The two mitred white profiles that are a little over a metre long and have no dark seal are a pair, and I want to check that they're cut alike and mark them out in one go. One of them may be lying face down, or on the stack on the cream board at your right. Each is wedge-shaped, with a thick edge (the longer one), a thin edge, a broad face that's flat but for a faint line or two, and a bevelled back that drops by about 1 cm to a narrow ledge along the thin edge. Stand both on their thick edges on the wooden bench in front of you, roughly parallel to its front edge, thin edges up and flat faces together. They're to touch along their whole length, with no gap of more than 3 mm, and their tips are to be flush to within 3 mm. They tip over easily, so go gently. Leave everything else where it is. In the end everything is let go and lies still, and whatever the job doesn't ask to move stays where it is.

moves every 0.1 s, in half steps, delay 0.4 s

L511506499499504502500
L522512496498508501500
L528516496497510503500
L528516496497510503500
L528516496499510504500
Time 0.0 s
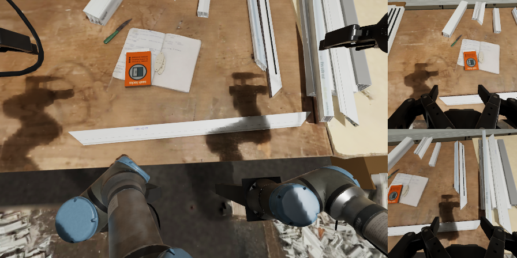C573 R587585329497587550600501503087 L403585319498588548600499505088

L531516495497512503500
L531516495497512503500
L524512497497508503500
L522514496499508502500
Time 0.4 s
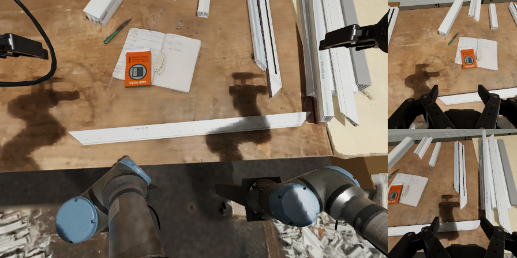C573 R587585329497587550600501503087 L409588318500589546600501498088

L522512496499508504500
L528516496497512503500
L528516496497510503500
L528518496497510503500
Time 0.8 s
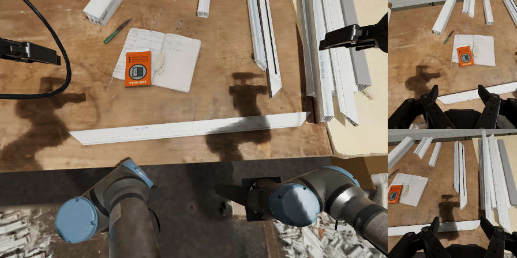C573 R587585329497587550600501503087 L413591317501589545600503493088

L528518496497510503500
L530516497497512503500
L522512496499508502500
L522512496499508502500
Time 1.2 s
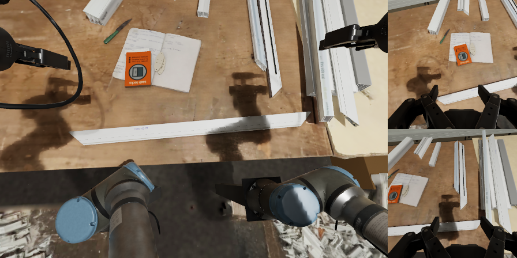C573 R587585329497587550600501503087 L418593317502590544599504487088

L522512496499508504500
L528516496497512503500
L528518496497512503500
L528518496497512503500
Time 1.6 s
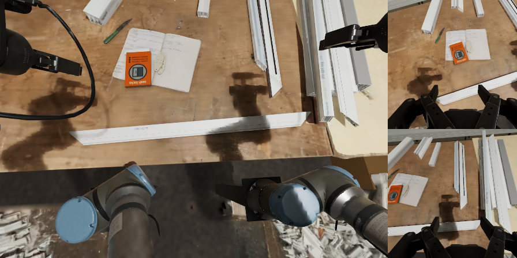C573 R587585329497587550600501503087 L422596316503591542598505481088

L528518496497510503500
L528518498497510503500
L521514498498508501500
L521514498499508504500
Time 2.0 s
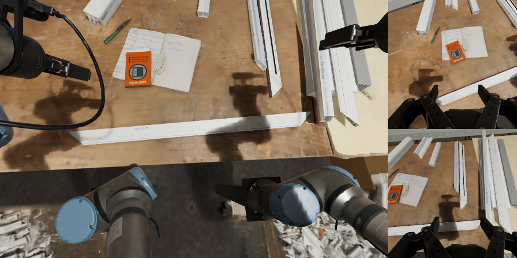C573 R587585329497587550600501503087 L427599315504591541596507474088

L522516496499508504500
L528518496497510503500
L528518496497510503500
L528518496497512503500
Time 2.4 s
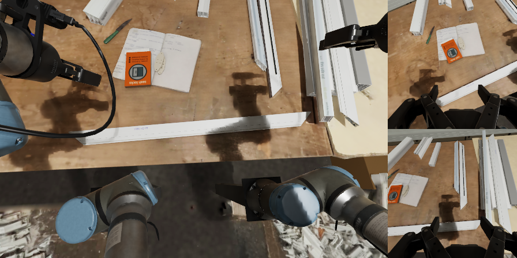C573 R587585329497587550600501503087 L432602315505592539594508468088

L528518496497512503500
L526518496498512501500
L521514498498508501500
L520516498499508502500
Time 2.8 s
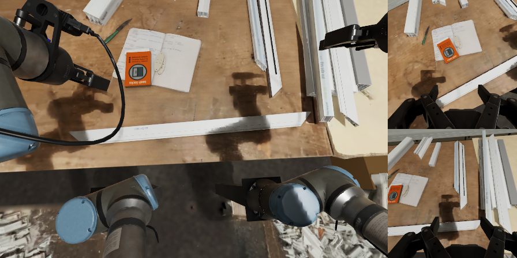C573 R587585329497587550600501503087 L437605314505593537592510462088

L523514499499508504500
L526518496497510503500
L528518496497510503500
L526520496497510503500
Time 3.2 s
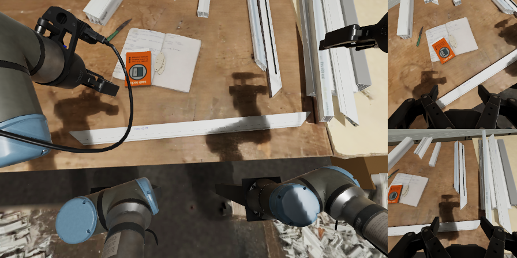C573 R587585329497587550600501503087 L441607313507593535590510457088

L528520496497512503500
L528520496497510503500
L521514498498508501500
L520516498499508504500
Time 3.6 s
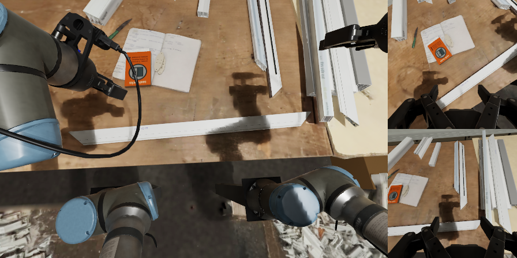C573 R587585329497587550600501503087 L446611313507594534586511451088

L521516498499510504500
L528520496499512504500
L528520496497510503500
L526520496497510503500
